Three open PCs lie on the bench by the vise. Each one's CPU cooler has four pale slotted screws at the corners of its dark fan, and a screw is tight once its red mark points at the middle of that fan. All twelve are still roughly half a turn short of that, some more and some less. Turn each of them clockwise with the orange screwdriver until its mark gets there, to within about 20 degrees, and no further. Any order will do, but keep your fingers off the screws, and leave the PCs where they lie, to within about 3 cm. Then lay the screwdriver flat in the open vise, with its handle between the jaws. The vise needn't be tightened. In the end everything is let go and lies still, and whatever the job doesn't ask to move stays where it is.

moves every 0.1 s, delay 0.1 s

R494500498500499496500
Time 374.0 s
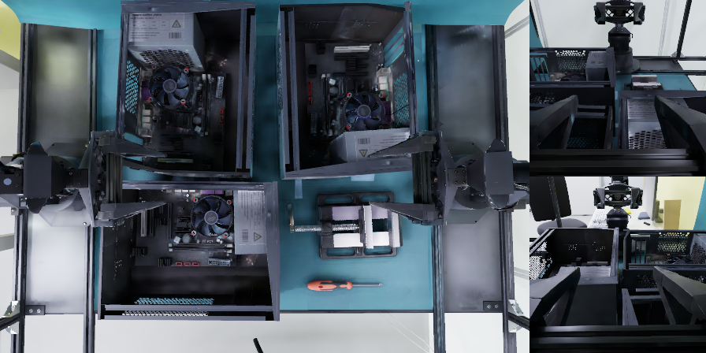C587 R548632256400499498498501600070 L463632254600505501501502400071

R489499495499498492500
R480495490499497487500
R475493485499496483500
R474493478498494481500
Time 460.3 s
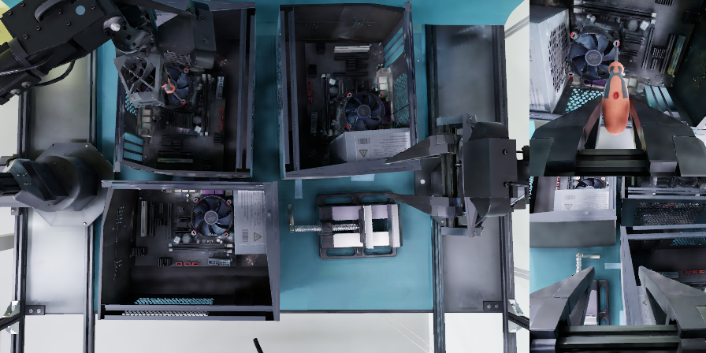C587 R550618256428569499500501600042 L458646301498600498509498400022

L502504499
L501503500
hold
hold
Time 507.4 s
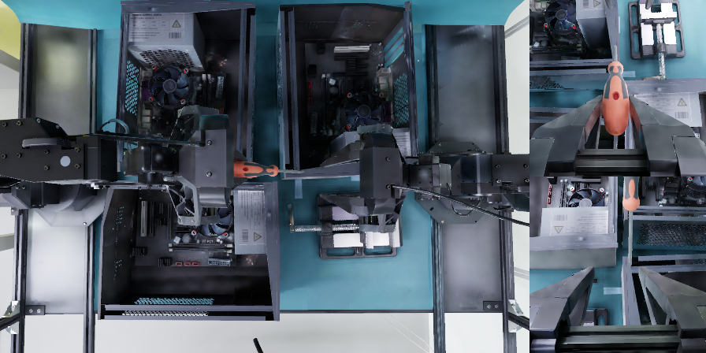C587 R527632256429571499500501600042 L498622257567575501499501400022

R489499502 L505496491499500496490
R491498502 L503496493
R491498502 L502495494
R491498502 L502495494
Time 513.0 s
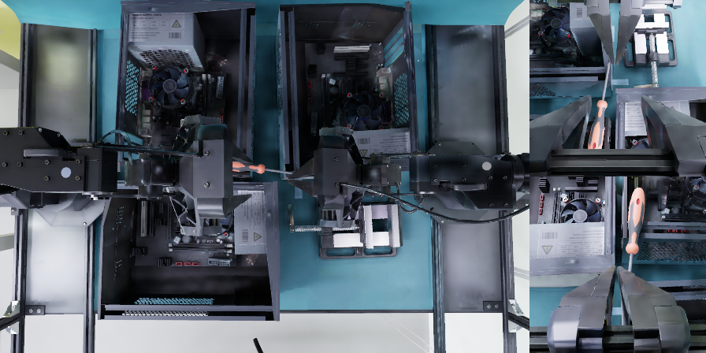C587 R516639256427569500500501600000 L500621254570571499499500400045

R492494500500500516500 L504491500500500485500
R491494500499500519500 L505491501500500483500
R490493500499500520500 L507494500500500481500
R490493500500500520500 L509497501500499481500
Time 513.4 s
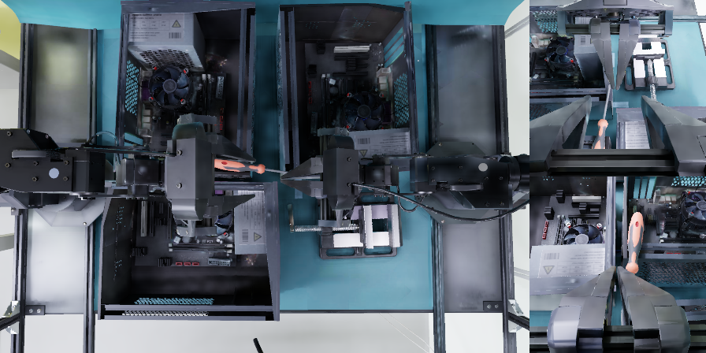C587 R512638256415553499500502600000 L501615254583555500499501400045

R490493500500500521500 L510505501500499481500
R490492500500500521500 L511509501500500481500
R490495500500500520500 L509513500499500482500
R490498501500500517500 L507515500499500484500
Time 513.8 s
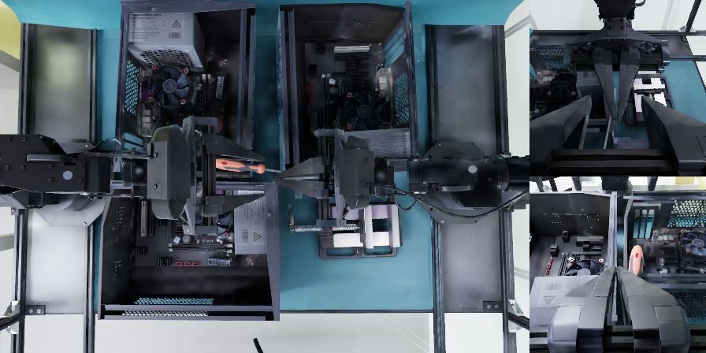C587 R508635256404529499499501600000 L505616254594533500499502400045

R493500502500501512500 L505514501499499488500
R494501502500501511500 L504514501499500489500
R493500501500500513500 L504516501500500489500
R493500501500500512500 L503516499501501490500
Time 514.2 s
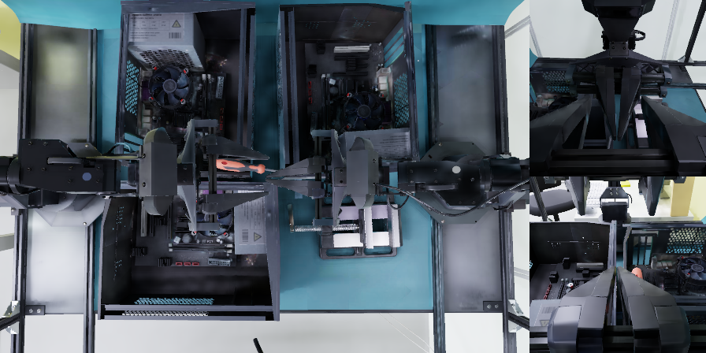C587 R506634257401515500500501600000 L505616255598518501501501400045

R493500501500500512500 L502514500501501490500
R493500501500500512500 L501513500500500489500
R496501501500500508500 L500511501499500493500
R499503501500501504500 L500511501
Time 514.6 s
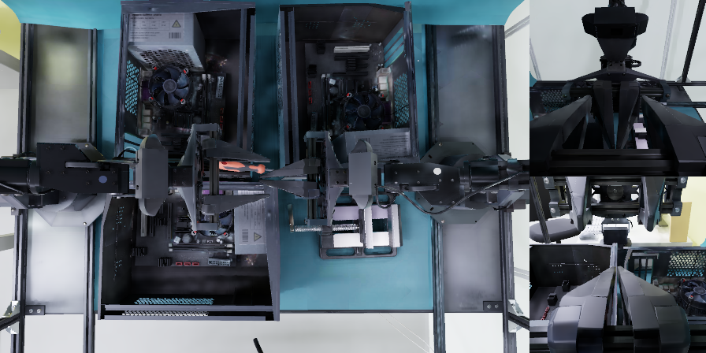C587 R503633256400499499499501600000 L505617254600501500500502400045

R501504502 L501511501
R501504502 L501512501
R501504501 L501512501
R500504500 L501512501
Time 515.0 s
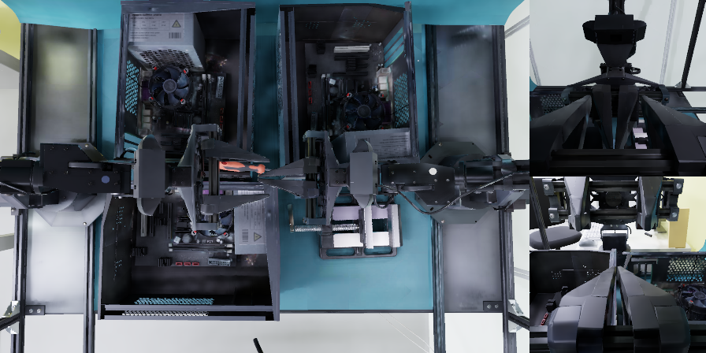C587 R503634257400497500500501600000 L505618254600501500500502400045

R500503500 L501509501
R501502500 L500506501
L500503501
hold
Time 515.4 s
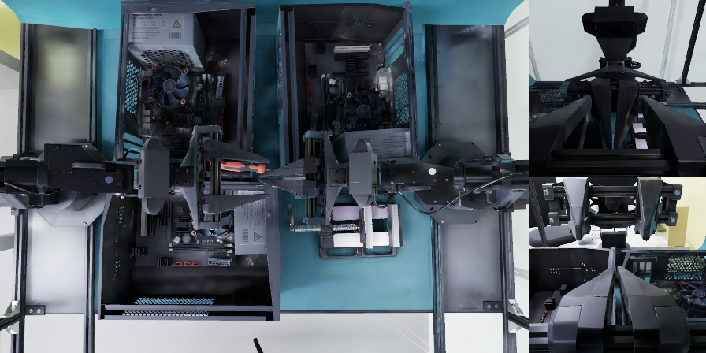C587 R503634257400498500500501600000 L506620254600502500500501400045

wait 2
R510498500500499500514 L502501502500499504500
R520497500500499500508 L505502503500499508500
R532493501499500500517 L507501503500499512500
R539491502499501500511 L507499503500499514500
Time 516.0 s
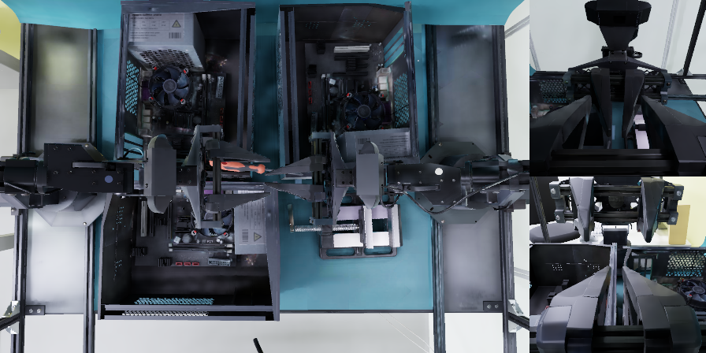C587 R507635256400499499499500600011 L506623255600510501501501400045

R537492502499501500507 L507499503500499514500
R536492501500500496511 L505498504499499516500
R535492499500500491510 L504500504498498518500
R533491500500500485513 L501500505497498520500
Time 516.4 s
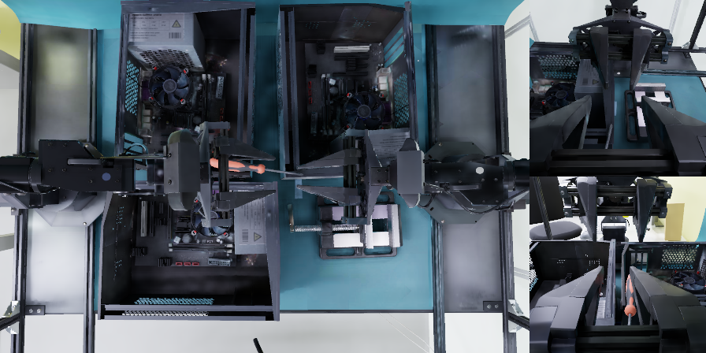C587 R520631257400501500500501600026 L508625256595530502502499400045

R530493499500499481508 L499499504497498521500
R527490499500499479511 L497499504496498521500
R524485500500500480508 L495499504496497520500
R524483500499501480511 L493498503495496520500
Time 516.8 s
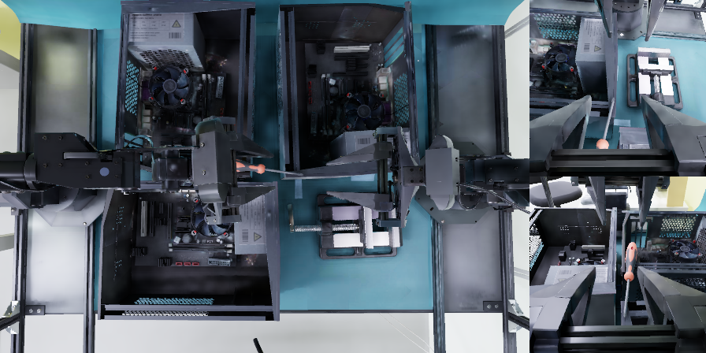C587 R533629256404527499499501600043 L508628257582557502506495400045

R524483501500501480508 L491498503495496520500
R524484500500500480511 L489497504495496520500
R524483499500499480508 L488496505495495520500
R525483499500499479512 L487496504495494519500
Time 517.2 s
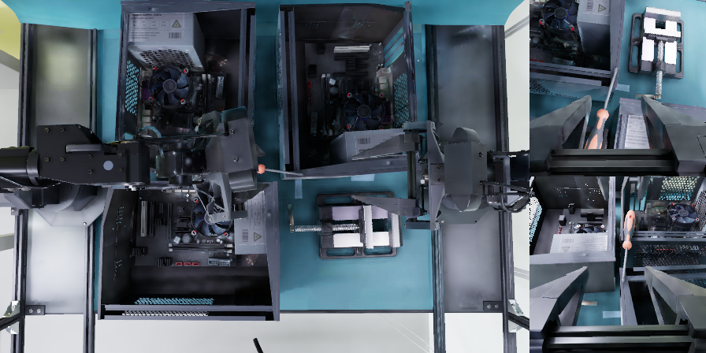C587 R542624257413550499500501600057 L504630259564577501514490401045

R525483500500500479508 L486496503495493519500
R520485500500500483508 L486496503495492519500
R515489500500500487500 L485495504495492519500
R507493500500500493500 L485494505496491518500
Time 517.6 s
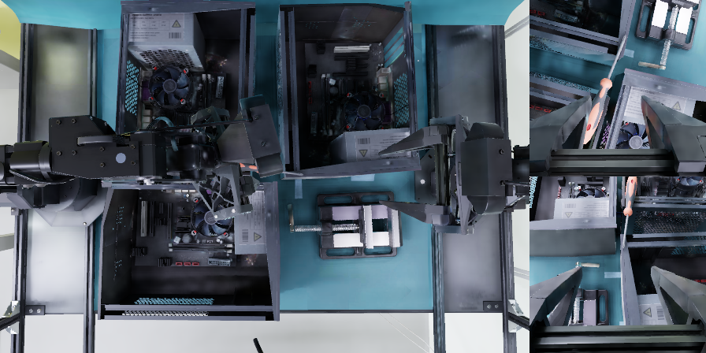C587 R550619256426567499499501600068 L499632260542591500526488404045

R502496500500500496500 L485494505496491518500
R498497500 L486494504497490518500
R497497500 L487494504497491516500
R497497500 L490493503498493511500
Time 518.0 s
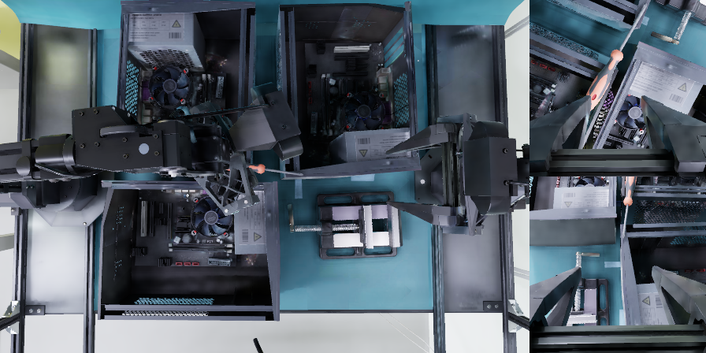C587 R551619256428569499499501600068 L495633261523597499538491408045

R497498500 L490493503498494510500
R498498500 L491493503499493511500
L491494503499492511500
L492494503499493510500
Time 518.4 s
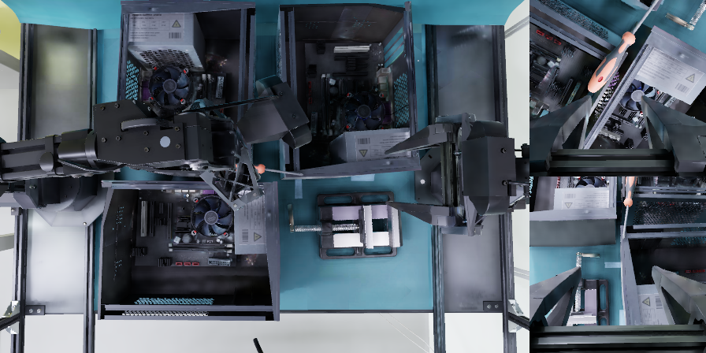C587 R550618256428570499499501600068 L492633262508600498548495412045

L492493503499494509500
L494492503499473505500
L496492501500451501500
L498493500501441499500
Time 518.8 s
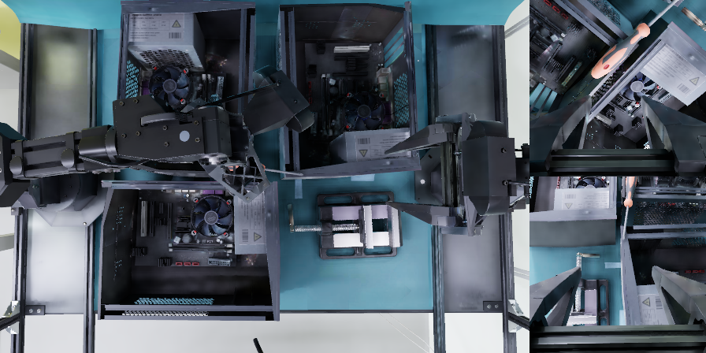C587 R550618256428570499499501600068 L490633263498600497575499434045

L498493500501439499500
L497493501501439499500
L497493501501439499500
L497493501501438499500
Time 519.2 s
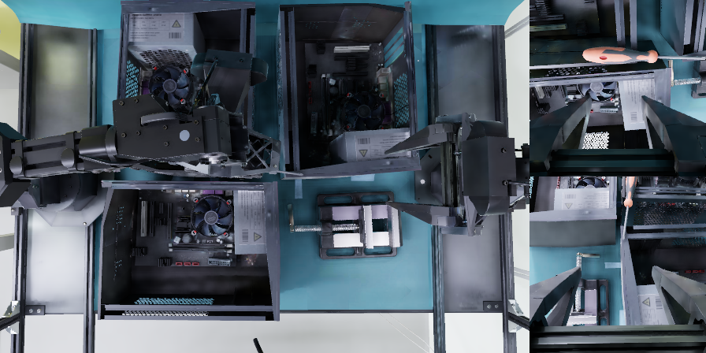C587 R550618256428570499499501600068 L490633264500600497600500499045

L497493500501438499500
L496493500501439499500
L496493501501439499500
L495493500501439500500
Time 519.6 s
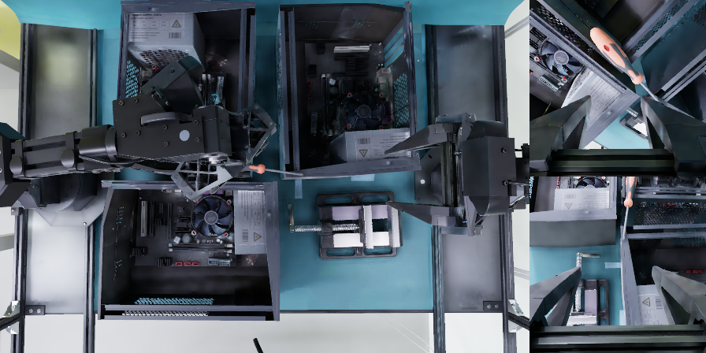C587 R550618256428570499499501600068 L489633263501600498562500579045

L494493500501439500500
L494493500500463500500
L494493499500486500500
L494493498
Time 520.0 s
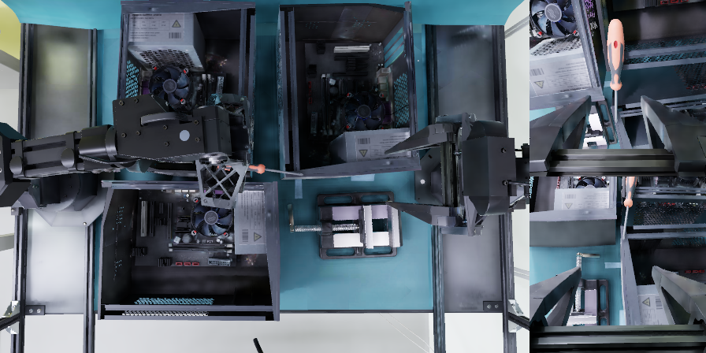C587 R550618256428570499499501600068 L489633263501600500514500599045

L494493499
L494493499
L494493499
L495493499
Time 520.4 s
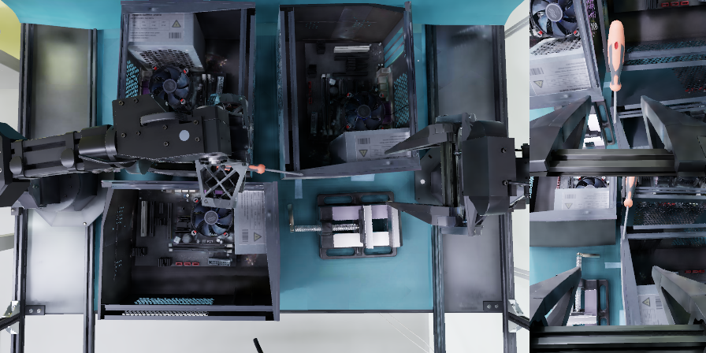C587 R550618256428570499499501600068 L488633263501600500513500599045

L497495499
L499498499
hold
hold
